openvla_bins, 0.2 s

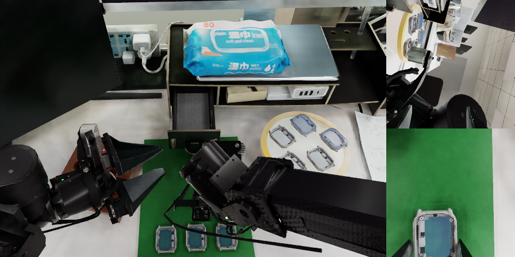R 50 138 609, -6 21 98, 100 1 6, 36. L -54 52 484, 89 -30 34, -1 -76 -65, 48. Camera 604, 0 -60 -80

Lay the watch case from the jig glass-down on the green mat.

128 132 132 127 129 126 74 125 128 128 128 128 128 140
